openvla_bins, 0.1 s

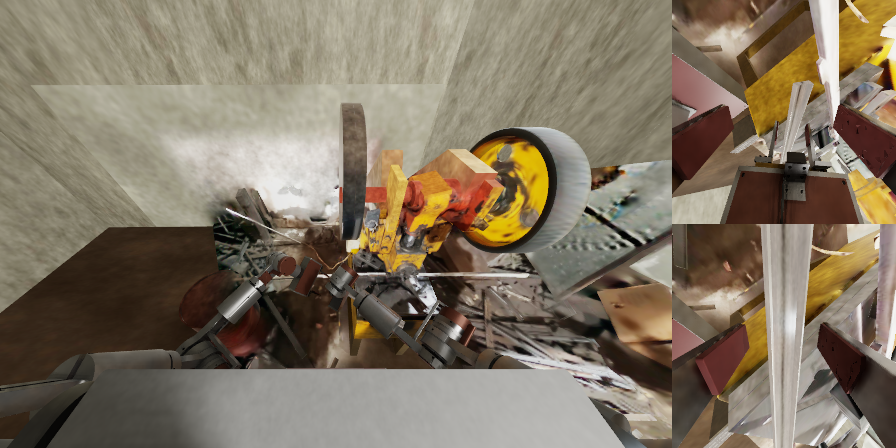R 53 336 920, 21 36 91, 46 -86 24, 57. L -68 288 898, 55 51 66, 42 -85 31, 84. Base. Camera 886, 0 -74 -68

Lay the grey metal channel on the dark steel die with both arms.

129 128 129 128 128 127 173 128 128 128 128 128 128 255 128 128 128
